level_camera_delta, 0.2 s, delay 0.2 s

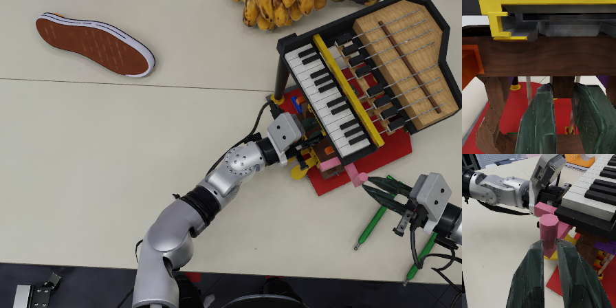R 223 717 181, -81 28 52, 54 1 84, 10. L 173 779 310, 90 -1 43, 43 -2 -90, 14. Camera 933, 0 95 31, 100 0 0

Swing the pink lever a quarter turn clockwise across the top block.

R473495495502510501499 L500500500500500500486
